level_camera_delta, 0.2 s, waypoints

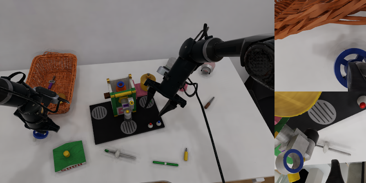R 56 554 348, -46 84 -30, 86 33 -39, 47. L -338 627 312, -24 96 11, 92 27 -29, 17. Camera 695, 0 80 60, 100 0 0

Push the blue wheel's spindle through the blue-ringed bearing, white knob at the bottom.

R500500500500500500499 L499462494498500501483
